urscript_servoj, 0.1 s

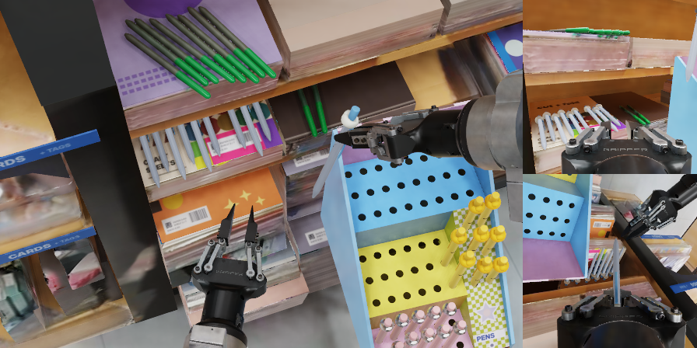R joints -95 -49 54 104 -35 16 10, 573 -102 294, 49 59 -65, -42 81 42, 9. L joints 27 -50 36 -108 -50 0 -39, 578 20 137, 92 -36 -16, -36 -93 1, 22. Camera 115 103 1162, 44 -10 -89, -23 -97 0
servoj([-1.6644, -0.8621, 0.9402, 1.8205, -0.6039, 0.2782, 0.1796]) # right
rq_move(233) # right
servoj([0.4693, -0.8650, 0.6362, -1.8844, -0.8643, 0.0080, -0.6821]) # left
rq_move(201) # left

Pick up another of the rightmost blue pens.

servoj([-1.5576, -0.8510, 0.9070, 1.9391, -0.6139, 0.2313, 0.0113]) # right
rq_move(255) # right
servoj([0.4516, -1.0123, 0.6048, -1.8425, -0.9084, 0.1445, -0.8323]) # left
rq_move(198) # left
